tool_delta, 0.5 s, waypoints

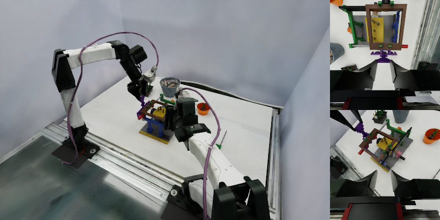R 22 519 553, -27 41 87, 96 21 20, 44. L -122 493 722, 48 85 -22, -46 3 -89, 42. Camera 692, -1 63 77, 100 1 0

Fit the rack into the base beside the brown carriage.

R500501500500500500501 L494504508498498499458
